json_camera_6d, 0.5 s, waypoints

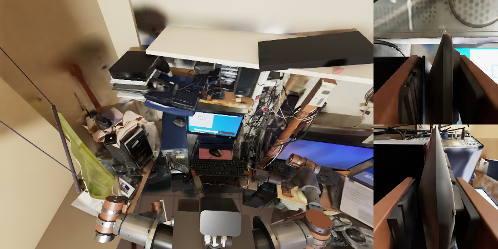R 441 370 1201, -96 -19 18, -2 -63 -78, 22. L 47 367 1212, -29 -73 62, -1 -64 -77, 23. Camera 1183, -2 -64 -77
{"right": {"position": [0.441, 0.370, 1.201], "rotation": [-0.264, 0.752, -0.604, -0.020, -0.631, -0.776], "gripper": 0.022}, "left": {"position": [0.047, 0.367, 1.212], "rotation": [-0.957, 0.231, -0.177, -0.012, -0.640, -0.768], "gripper": 0.023}}

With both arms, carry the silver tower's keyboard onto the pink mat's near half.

{"right": {"position": [0.441, 0.370, 1.201], "rotation": [-0.264, 0.748, -0.609, -0.016, -0.634, -0.773], "gripper": 0.066}, "left": {"position": [0.049, 0.367, 1.212], "rotation": [-0.956, 0.237, -0.175, -0.016, -0.635, -0.772], "gripper": 0.066}}
